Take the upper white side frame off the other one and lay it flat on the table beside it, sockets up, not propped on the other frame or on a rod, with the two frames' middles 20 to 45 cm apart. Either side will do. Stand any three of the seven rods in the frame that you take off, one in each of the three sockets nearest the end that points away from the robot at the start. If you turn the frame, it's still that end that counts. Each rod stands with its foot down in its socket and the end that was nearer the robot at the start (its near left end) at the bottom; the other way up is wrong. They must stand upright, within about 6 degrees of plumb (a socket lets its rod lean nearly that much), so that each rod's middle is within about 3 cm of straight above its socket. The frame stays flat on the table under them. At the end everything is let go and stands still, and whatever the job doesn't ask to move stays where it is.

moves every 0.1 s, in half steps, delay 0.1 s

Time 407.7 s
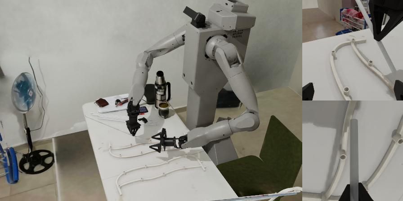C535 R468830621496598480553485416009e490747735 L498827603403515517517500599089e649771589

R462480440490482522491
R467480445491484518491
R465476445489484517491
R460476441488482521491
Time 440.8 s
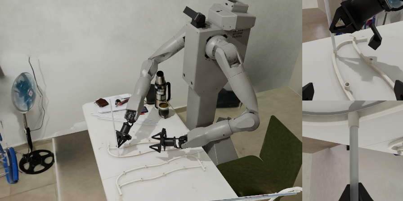C535 R444833597461558428587499451009e501758729 L498827603403515517517500599089e649771589

R501514509
R500508506
R501508504
R502508505
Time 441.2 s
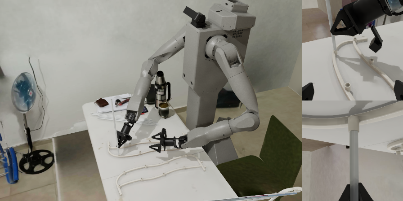C535 R445834597461556427588499452009e501759730 L498827603403515517517500599089e649771589

R502508505
R501508504
R501508504
R501508504
R500508506
R500508506
R502506505
R502506505
R502506505
R501508504
R501508504500500500515
R501506504500500500515
R501506504500500500513
hold
R494492498
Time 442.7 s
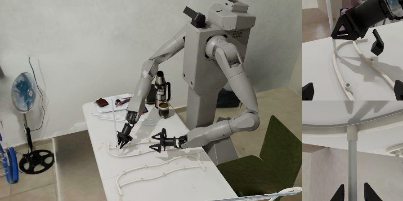C535 R446837598461557428588499452022e502760730 L498827603403515517517500599089e649771589

R492490497
R492490497
R494492498
R496494499
R496496499
R498496499
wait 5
R511490521
R524484545
R525470571507508488500
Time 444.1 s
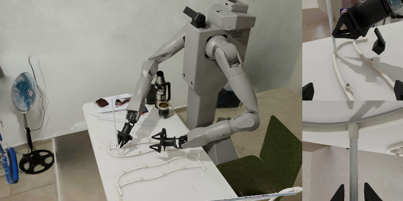C535 R447834600461556427588499452022e501760734 L498827603403515517517500599089e649771589

R521462584514518473500
R519450583515522469500
R524444575513518471500
R528446574513518469500
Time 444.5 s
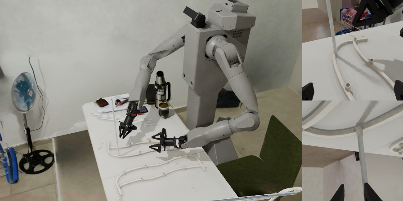C535 R450825615463569438580490441022e498758749 L498827603403515517517500599089e649771589

R534452576514518467500
R533456578515518469500
R532456577515518469500
R533454574515518469500e493482549
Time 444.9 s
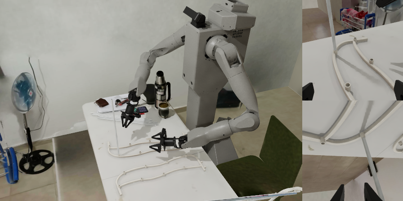C535 R455814629471582450568480429022e497756761 L498827603403515517517500599089e649771589

R531450573513518469500e487474546
R527446573515516471500
R518440573515518471500
R521442571515518471500
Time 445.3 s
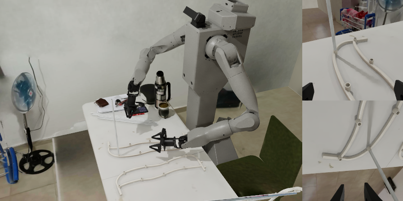C535 R462804643485591462552474418022e496752770 L498827603403515517517500599089e649771589

R525448571513518471500
R524458568513520471500e486462539
R520464567515520471500e486464538
R516472561517518472500
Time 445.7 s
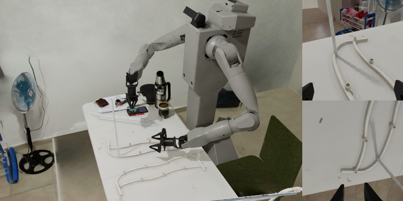C535 R467795657501596472534473410022e494747777 L498827603403515517517500599089e649771589

R519482554515520471500
R527502550512518472500
R527514548514518473500
R531536550513516475500
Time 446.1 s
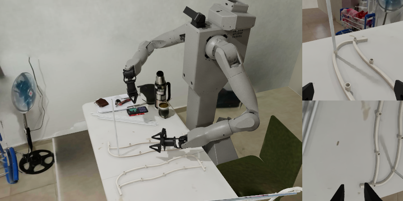C535 R471791667517596480517477404022e493743782 L498827603403515517517500599089e649771589

R533550544511514476500e508494526
R533566538510514478500e507498522
R527570531511512481500
R515552516507510488500
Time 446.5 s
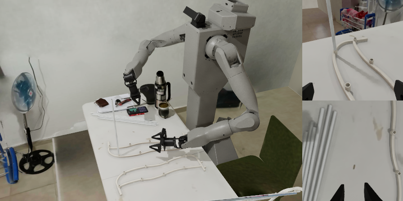C535 R478801675531594485505483402022e495744786 L498827603403515517517500599089e649771589

R522558510505508487500
R528570510505508485500
R535580510507508481500e510520491
R526554503505506487500e503510492
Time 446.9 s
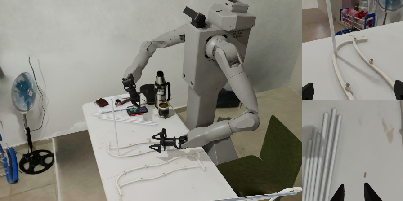C535 R480812678537592487497487401022e497746786 L498827603403515517517500599089e649771589

R520548503505506491500
R513552500503508491500
R525570503505508485500
R528556506505504487500
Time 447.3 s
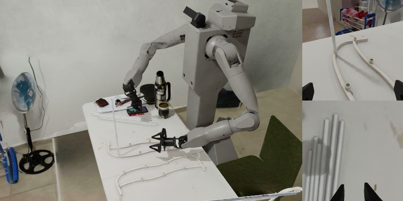C535 R483823680543590488490491401022e498749785 L498827603403515517517500599089e649771589

R530556505505504487500
R526560503505506487500
R526566499505508487500
R526554503504506489500
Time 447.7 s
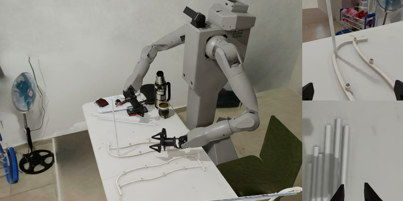C535 R486834681549586489485496401022e501753782 L498827603403515517517500599089e649771589

R525546503502502490500
R515540499500502494500
R513536494
R512530496501502496500
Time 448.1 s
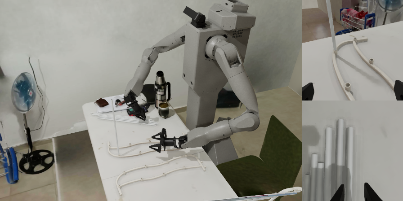C535 R489843683553584489482498402022e503757780 L498827603403515517517500599089e649771589

R513526498
R513524498
R512520496499500496500
R510518497
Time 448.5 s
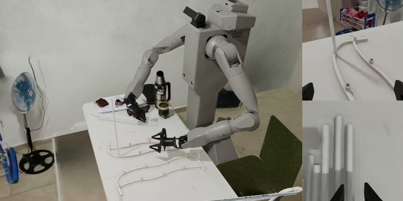C535 R489847683554583489481499402022e504759778 L498827603403515517517500599089e649771589

R512518496
R512518496
R512514496
R510508497
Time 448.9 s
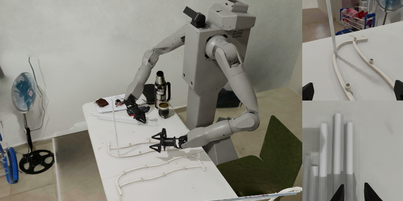C535 R490850683555583489481500402022e504760777 L498827603403515517517500599089e649771589

R508502496
R508502496
R508502496
R508502496
R507502498
R504502499
hold
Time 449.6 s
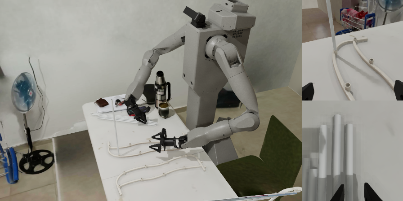C535 R490850683555583489481500402022e505760777 L498827603403515517517500599089e649771589

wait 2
R502506501
R504512501
R504516501
R503518503
R501514498
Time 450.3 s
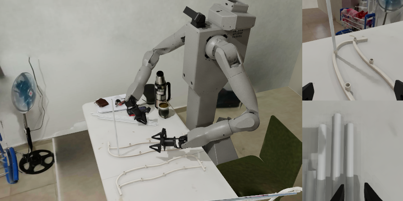C535 R491852683555583489481499402022e505761776 L498827603403515517517500599089e649771589

R499508496
R500508494
R499508496
R501510496
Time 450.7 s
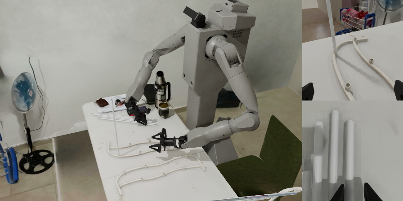C535 R491854682555583489481499402022e505762775 L498827603403515517517500599089e649771589

R501510496
R501506498501500498477
R503506499501502498477
R500506489497504501489
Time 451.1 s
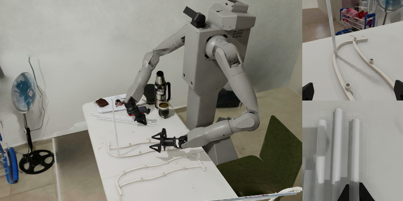C535 R491855683556582491483501401010e505762774 L498827603403515517517500599089e649771589

R500504487497504501492
R500504487497504501492
R500506487497504501492
R500488487
R500470487
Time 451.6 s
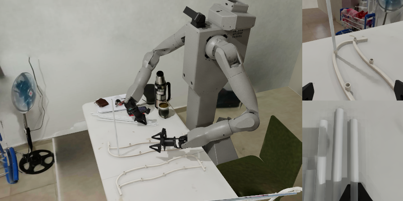C535 R491855683557582491482502402008e505762774 L498827603403515517517500599089e649771589

R497436490
R496408499
R483434507
R480472508
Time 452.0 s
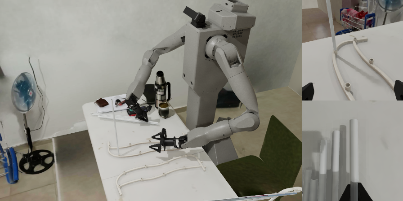C535 R493844680557582489482500402008e504759777 L498827603403515517517500599089e649771589

R491498507
R504504506
R501502504
hold
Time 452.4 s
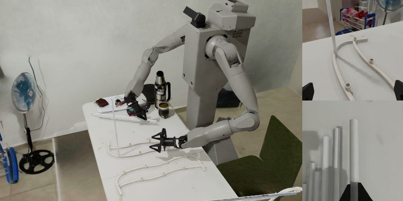C535 R491841681556582489481500402008e503758779 L498827603403515517517500599089e649771589

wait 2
R477492481498494510492
R455486460498488518492
R442480443494484521492
R440472431492484523492
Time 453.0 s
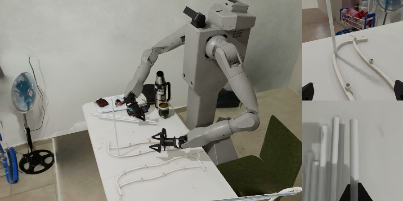C535 R487842679551586492486500401008e501757776 L498827603403515517517500599089e649771589

R440474436494486523492
R445478442494486521492
R444480444494484521492
R445480442494484523492
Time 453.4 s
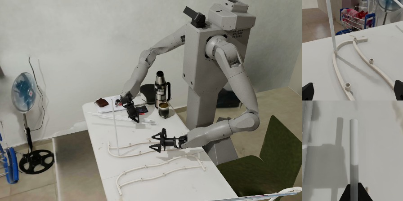C535 R475838668537593494497494400008e497755766 L498827603403515517517500599089e649771589

R445478440494486523492
R445476440494486521492
R445478442496484522492
R443476441496484522492
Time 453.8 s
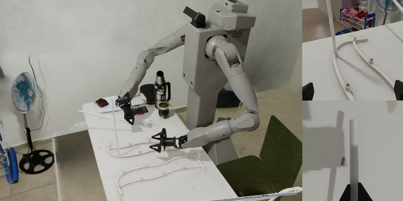C535 R464835658523597494508492401008e494752757 L498827603403515517517500599089e649771589

R445476440494486521492
R445476440494486521492
R446478444494484521492
R445478442496484522492
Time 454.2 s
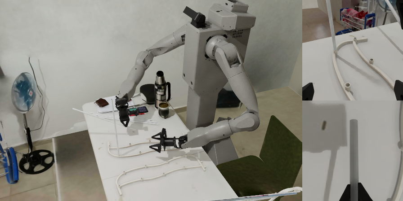C535 R453832648509599493520492402008e491749748 L498827603403515517517500599089e649771589

R445476442496486522492
R445476440494486521492
R447474440494484521492e484464450
R445476442496484522492e485462448
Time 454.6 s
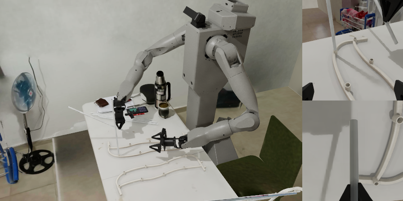C535 R443829638495599491531493405008e489746738 L498827603403515517517500599089e649771589

R442472443496486524492
R441470438493484525492
R450478446495482526492
R464486457497486520492
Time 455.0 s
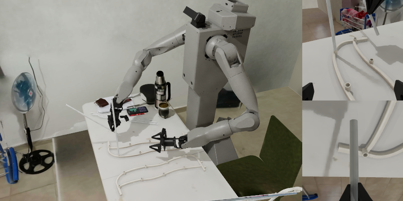C535 R432825628479597486542496410008e487740730 L498827603403515517517500599089e649771589

R472490464491484518492
R475496470489482519492
R478494479490486516492
R483498483488484517492
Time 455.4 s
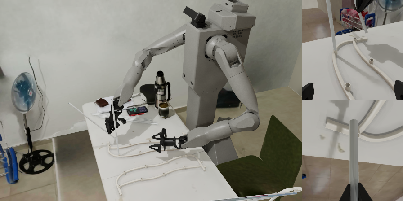C535 R427825621469593478553498415008e487739726 L498827603403515517517500599089e649771589

R483500483485478518492e504518523
R484504498491486514492e509524522
R496516505490488511492
R506524502488482515492
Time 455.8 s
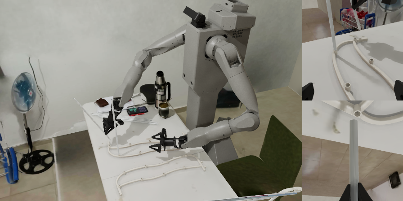C535 R423823618461586466563498422008e488740729 L498827603403515517517500599089e649771589

R504516501490484511492
R495510502489484513492e509524527
R494508498486480516492e513528528
R499512502487486512492
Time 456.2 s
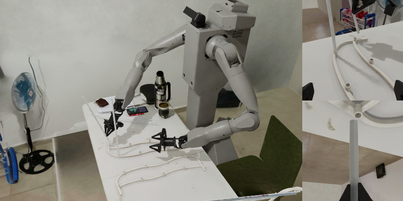C535 R423825616458578454573500432008e488743733 L498827603403515517517500599089e649771589

R507522511497494503492
R502508505
R499496497
R495492496
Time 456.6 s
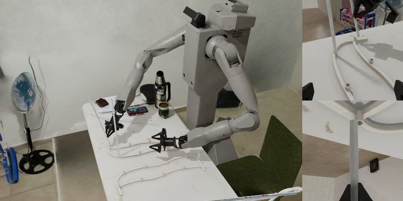C535 R424829618458576450576500435008e489746736 L498827603403515517517500599089e649771589

R495492496
R495492496
R497492497
R497492497
R496494499
R496496499
R498496499
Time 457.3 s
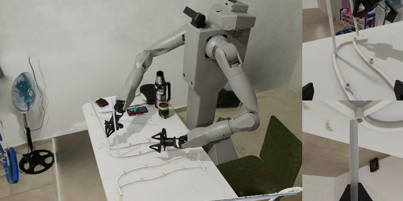C535 R424828617458575450576500435008e489746736 L498827603403515517517500599089e649771589

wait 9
R500500494
R502500490
R506498483
R508498484e512516490
R509504486e514520490
R510518495
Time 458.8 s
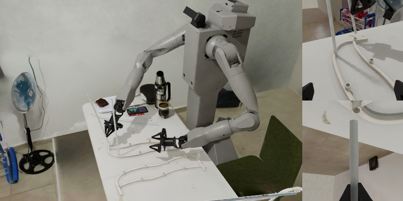C535 R423826615457574449576500435008e490746735 L498827603403515517517500599089e649771589

R516528504
R515520501
R510508497
R506504494
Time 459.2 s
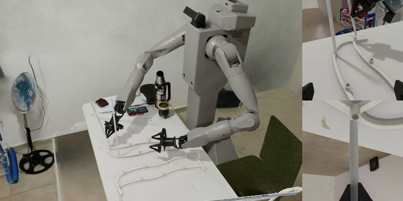C535 R424829616457575449576500435008e491748734 L498827603403515517517500599089e649771589

R506504494
R508502496
R508502496
R505504498
R505504498
R505504498
R505504498
R505504498
R505504498
R505504498
R505502498
R505502498
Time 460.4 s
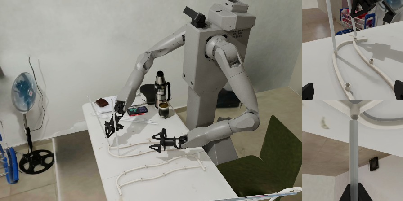C535 R424829615457575449576500435008e491748734 L498827603403515517517500599089e649771589

R503502499
hold
hold
R503500497
R503502499
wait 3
R502506501
R501512503
R499512502
R501514503
R504514501
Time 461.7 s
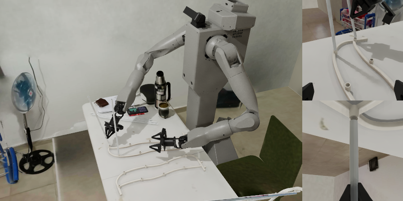C535 R424830615458575449576499435008e492748734 L498827603403515517517500599089e649771589

R504508501
R502504501
hold
hold
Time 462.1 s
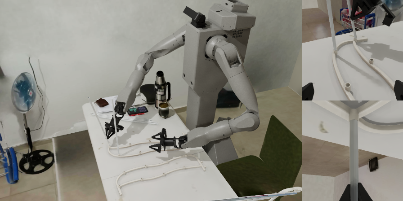C535 R424831615458575449576499435008e492749733 L498827603403515517517500599089e649771589

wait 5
R502504501
R503508499
R501508498
R501510498
R503508499497500501492
R502504501494500504492
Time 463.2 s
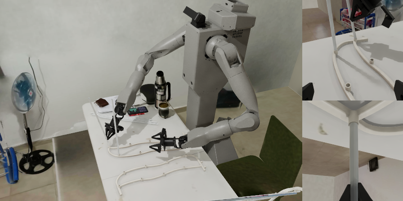C535 R424832615457575449576499435008e493749733 L498827603403515517517500599089e649771589

R506506506491500507492e512520519
R508508513491500507492e513524528
R510512520492502505492
R506512519494502504492
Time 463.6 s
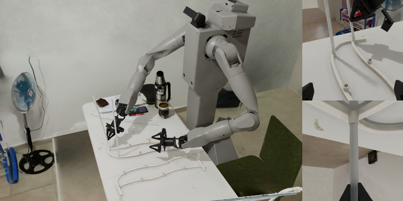C535 R425832615454569444577500436008e494752735 L498827603403515517517500599089e649771589

R503506516494502506492
R503504516490502509492
R501506515494502506492
R498506512
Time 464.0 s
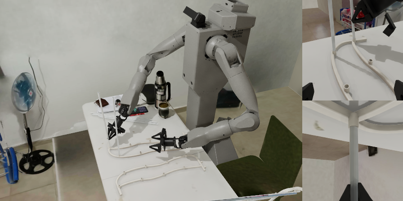C535 R427833616450563440577499436008e495754739 L498827603403515517517500599089e649771589

R494500506
R494496504
R495496502
R495496502
R494498504
R494496504
R494496504
R492496504
R495498502
R494496504
R495496502
R495502507496500505492
R497506509491500507492
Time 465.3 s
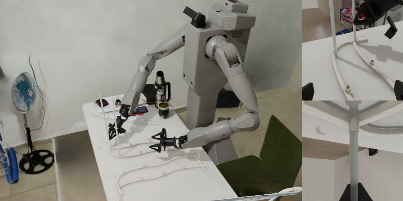C535 R427834617450562440576499436008e496755740 L498827603403515517517500599089e649771589

R496506511494502506492
R499512515497502503492
R497508509
R495504507497500501516
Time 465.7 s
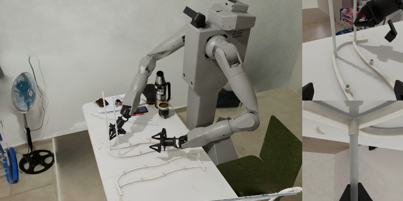C535 R428835618448558437577499436008e497757741 L498827603403515517517500599089e649771589

R496502505499500502516
R496502505500500500514
R496500505
R496498505
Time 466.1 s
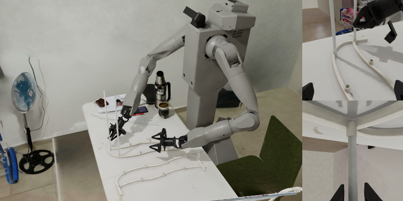C535 R428835618448557436577499436022e497757742 L498827603403515517517500599089e649771589

R494498504
R494500506
R494498504
R495498502
R494498504
R494498504
R495498502
R495498502
R497498503
R495498502
R494498504
R495498502
R497498503
R497498503
R495498502
R494498504
R495498502
R513490524
R529482543
R536470564505508487500
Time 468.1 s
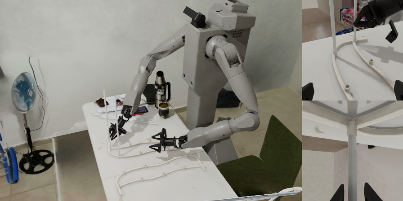C535 R430834619448556436577499436023e497757745 L498827603403515517517500599089e649771589

R531464573512518472500
R528448570512520466500
R529438560512518468500
R534442559511518470500
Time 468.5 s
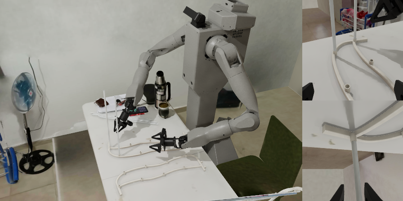C535 R439828631454571447569490428023e496755759 L498827603403515517517500599089e649771589

R535448562512518468500
R537450562512516466500
R539452563514516467500
R537450562513518469500
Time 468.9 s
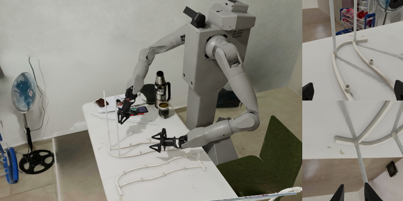C535 R447817642466584458555482419023e495752768 L498827603403515517517500599089e649771589

R538448560512518468500
R538450560512516468500
R537450562512516468500
R538448560512518468500
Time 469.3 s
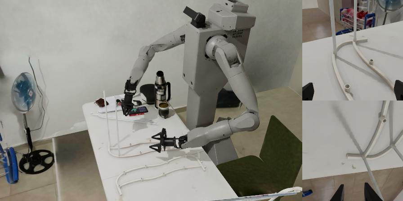C535 R456808653483594469540478411023e495750774 L498827603403515517517500599089e649771589

R534446559512518468500
R532446558512518468500
R528444557513518471500
R527452554513518471500
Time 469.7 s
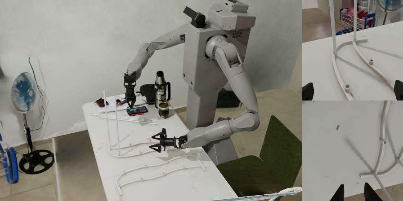C535 R465799665504598479523478405023e494746780 L498827603403515517517500599089e649771589

R528462551511518470500
R528474546512518468500
R528482546513518469500e489462526
R528492540513518471500e487462525
